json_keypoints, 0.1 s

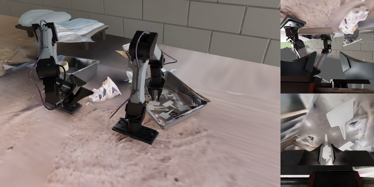R 299 -199 36, 12 -4 -99, 20 -98 7, 28. L 2 35 197, 65 -34 -68, 51 86 6, 87. Camera -699 -635 790, 73 39 -56, 47 -88 -1
{"right": {"points": [284.2, -193.9, 155.3, 294.0, -175.4, 34.7, 303.9, -222.6, 38.0]}, "left": {"points": [-76.6, 75.7, 278.3, 28.8, 81.3, 200.1, -25.5, -10.6, 193.4]}}

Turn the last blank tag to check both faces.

{"right": {"points": [283.3, -193.9, 158.7, 294.4, -174.6, 38.2, 304.5, -222.7, 41.5]}}
